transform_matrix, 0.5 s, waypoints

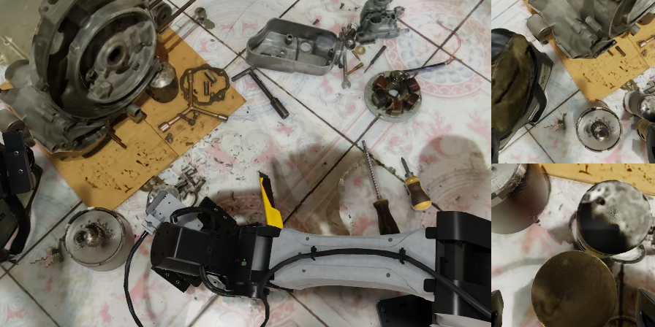R 189 124 85, 42 42 -81, 70 -71 0, 88. L 273 323 314, 47 0 -88, -1 -100 0, 98. Camera 26 49 862, 33 -6 -94, -18 -98 0
right matrix: 0.575 0.700 0.424 0.189 0.563 -0.714 0.415 0.124 0.593 0.000 -0.805 0.085; gripper: 0.088
left matrix: 0.881 -0.009 0.473 0.273 -0.009 -1.000 -0.003 0.323 0.473 -0.002 -0.881 0.314; gripper: 0.098

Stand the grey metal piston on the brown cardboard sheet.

right matrix: 0.587 0.701 0.404 0.194 0.578 -0.713 0.397 0.128 0.567 0.000 -0.824 0.052
left matrix: 0.881 -0.010 0.474 0.273 -0.009 -1.000 -0.003 0.323 0.474 -0.002 -0.881 0.314
